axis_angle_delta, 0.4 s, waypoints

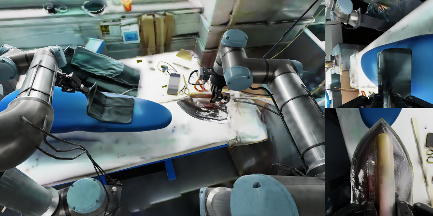R 416 -164 268, 0 0 -100, 100 3 0, 30. L 420 406 270, -3 -79 -61, 1 61 -79, 9. Camera -126 40 972, 56 2 -83, 5 -100 1

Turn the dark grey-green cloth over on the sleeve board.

right position: 0.0 0.0 0.0; gripper: 0.0
left position: -0.1 2.1 -2.8; rotation: -0.99 0.03 0.12 2.7; gripper: 0.0
